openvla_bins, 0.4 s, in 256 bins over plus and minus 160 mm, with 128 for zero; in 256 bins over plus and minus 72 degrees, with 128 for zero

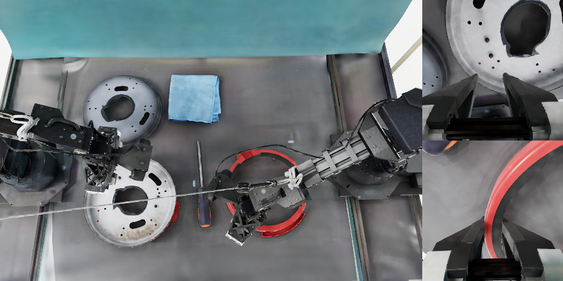R 92 214 905, -6 43 90, 54 -74 39, 14. L -246 75 856, 0 35 94, -10 93 -34, 30. Camera 958, 1 -34 -94

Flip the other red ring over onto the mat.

121 103 78 124 110 131 0 145 118 102 116 159 100 204
